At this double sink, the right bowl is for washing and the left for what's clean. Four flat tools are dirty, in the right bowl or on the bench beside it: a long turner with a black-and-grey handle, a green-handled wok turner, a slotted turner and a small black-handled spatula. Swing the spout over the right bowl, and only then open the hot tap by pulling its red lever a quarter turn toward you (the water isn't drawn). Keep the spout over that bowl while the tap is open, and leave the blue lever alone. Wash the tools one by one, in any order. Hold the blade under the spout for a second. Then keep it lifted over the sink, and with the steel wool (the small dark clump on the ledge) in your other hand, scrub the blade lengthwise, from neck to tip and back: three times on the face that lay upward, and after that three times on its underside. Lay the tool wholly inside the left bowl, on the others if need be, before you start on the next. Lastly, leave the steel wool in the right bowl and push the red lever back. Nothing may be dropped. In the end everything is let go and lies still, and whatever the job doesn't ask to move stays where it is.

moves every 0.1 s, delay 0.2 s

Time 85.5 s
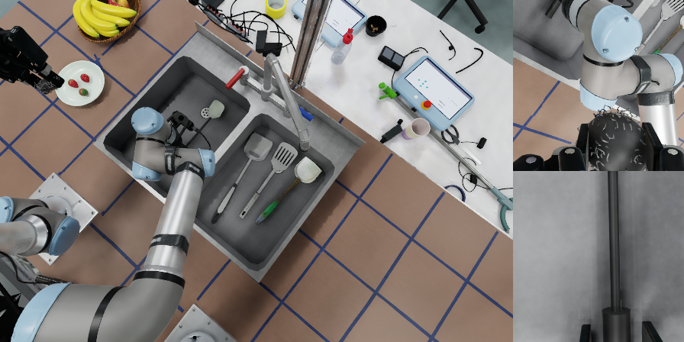C580 R426741311502600502579500439039 L399616310542585469590458507040

R508459495
R517440491500501500500
R525427486500503501500
R531420482500505501500
R525436485500504501500
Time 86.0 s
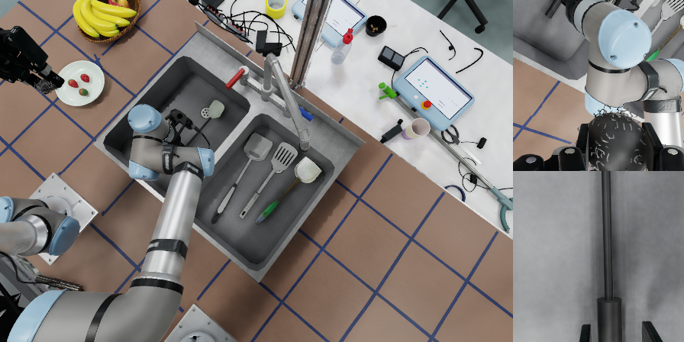C580 R427734310502600501579499439039 L399616310542585469590458507040

R526435484500505501500
R528434482500505501500
R538433477499506501500
R546433471499506501500
